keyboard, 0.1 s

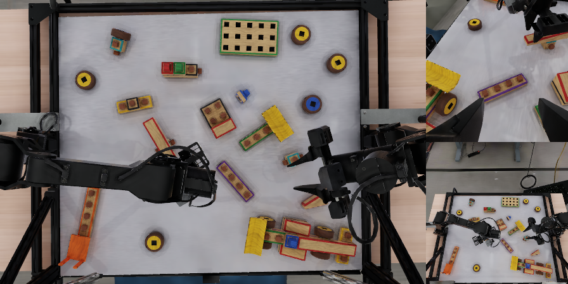R 176 653 -70, -76 61 -21, -27 0 96, 45. L -101 792 -64, 0 100 1, 87 -1 50, 51. Camera 858, 0 100 0, 100 0 0

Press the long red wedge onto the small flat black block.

L> f1
